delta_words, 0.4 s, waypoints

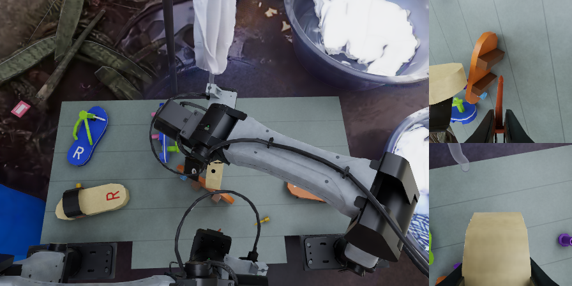R 27 608 233, 15 86 49, 98 -7 -17, 34. L 10 616 -9, 11 88 45, -22 47 -86, 10. Camera 883, 2 95 31, 100 -2 0

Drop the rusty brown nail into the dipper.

R right 10 up 12 near 6 tipnear 4 cw 6 tipleft 12 close 34 L right 10 down 38 near 58 tipnear 10 cw 5 tipleft 2 close 10
